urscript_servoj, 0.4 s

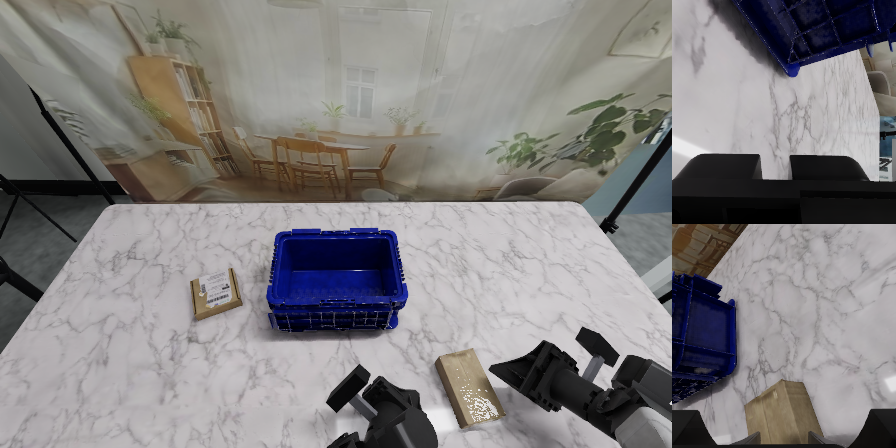R joints -45 91 52 -29 -52 -8, 291 -329 79, 72 40 -57, -12 -73 -67, 41. L joints -63 105 49 16 -33 -92, 259 -165 46, 78 -34 -53, 31 -54 79, 0. Camera 102 -10 715, 68 1 -74, 2 -100 0
servoj([-0.7874, 1.5861, 0.9041, -0.5004, -0.9127, -0.1463]) # right
rq_move(114) # right
servoj([-1.0970, 1.8252, 0.8586, 0.2838, -0.5674, -1.6048]) # left
rq_move(254) # left

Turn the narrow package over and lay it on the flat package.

rq_move(111) # right
servoj([-1.0912, 1.8943, 0.9015, 0.3462, -0.5842, -1.6592]) # left
rq_move(251) # left
